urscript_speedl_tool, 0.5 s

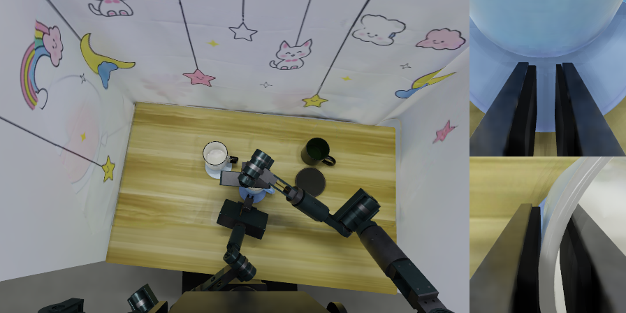R 35 1097 182, 2 98 18, 100 0 -7, 7. L 53 1150 117, 22 75 62, 94 1 -34, 7. Camera 1170, 0 97 23, 100 0 0

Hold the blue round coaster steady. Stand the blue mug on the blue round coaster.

speedl(in_tool([0.003, -0.004, -0.016, 0.00, 0.00, -0.01]), a=5) # right
rq_move(161) # right
speedl(in_tool([0.001, 0.000, -0.008, -0.01, -0.02, 0.01]), a=5) # left
rq_move(234) # left
